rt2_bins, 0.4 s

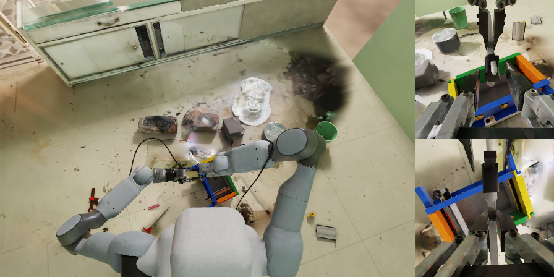R 375 -23 306, 14 15 -98, 98 9 15, 10. L 369 39 306, 13 -91 -39, -99 -8 -15, 33. Camera 46 15 1509, 41 -2 -91, 0 -100 2

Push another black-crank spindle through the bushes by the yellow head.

0 128 128 128 128 128 128 255 129 120 124 128 128 128 168
